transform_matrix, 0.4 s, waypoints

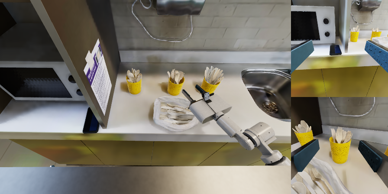R 528 -237 148, 90 41 -11, 41 -91 -1, 75. L 159 280 135, 100 -9 1, -9 -100 0, 94. Base. Head 0 52. Camera 60 -1 681, 62 0 -78, -1 -100 0
right matrix: 0.106 0.412 0.905 0.528 0.035 -0.911 0.411 -0.237 0.994 -0.011 -0.111 0.148; gripper: 0.075
left matrix: -0.008 -0.088 0.996 0.159 0.003 -0.996 -0.088 0.280 1.000 0.002 0.009 0.135; gripper: 0.094
base: 0.000 0.000 0.000
head: 0.000 0.901

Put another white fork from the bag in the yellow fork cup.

right matrix: 0.115 0.411 0.904 0.525 0.016 -0.911 0.412 -0.236 0.993 -0.032 -0.111 0.146
left matrix: -0.009 -0.090 0.996 0.159 0.003 -0.996 -0.090 0.280 1.000 0.002 0.009 0.136
base: 0.000 0.000 -0.001
